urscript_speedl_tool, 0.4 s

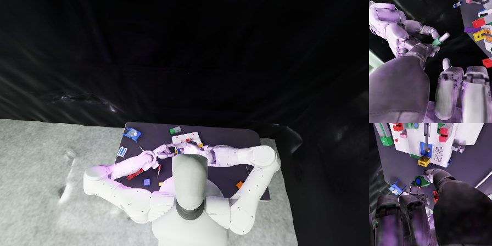R 44 1117 480, -15 86 49, 85 37 -38, 18, tips -37 -82 197, -34 -106 195, -18 -75 99, 1 -78 91, 19 -87 80. L -33 1121 470, 98 16 -14, 8 32 94, 29, tips -44 77 197, -42 113 197, -17 75 101, 3 76 93, 21 82 84. Camera 1324, 2 85 53, 100 -2 0

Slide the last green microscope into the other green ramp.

speedl(in_tool([0.010, 0.005, 0.028, -0.09, -0.05, -0.11]), a=5) # right
rq_move(230) # right
set_thumb([0.000, 0.000, 0.000]) # right
set_index([0.000, 0.000, 0.000]) # right
set_middle([0.000, 0.000, 0.000]) # right
set_ring([0.000, 0.000, 0.000]) # right
set_little([0.000, 0.000, 0.000]) # right
speedl(in_tool([0.021, -0.018, -0.040, 0.00, 0.00, 0.00]), a=5) # left
rq_move(172) # left
set_thumb([0.000, 0.000, 0.000]) # left
set_index([0.000, 0.000, 0.000]) # left
set_middle([0.000, 0.000, 0.000]) # left
set_ring([0.000, 0.000, 0.000]) # left
set_little([0.000, 0.000, 0.000]) # left
